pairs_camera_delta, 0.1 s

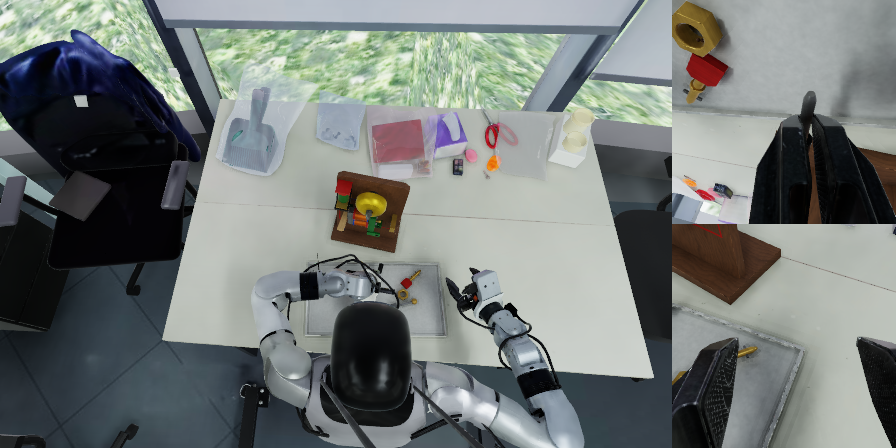R 292 122 922, -33 -56 76, 93 -34 15, 60. L 105 143 1012, 31 6 95, -94 -13 32, 5. Camera 1038, -1 -41 -91

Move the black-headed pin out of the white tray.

R: position x=+0 y=+0 z=+0 rotation rx=-0.1 ry=+0.0 rz=+0.1 grip=+1 | L: position x=-15 y=-4 z=-7 rotation rx=-0.6 ry=-4.3 rz=-18.1 grip=-5
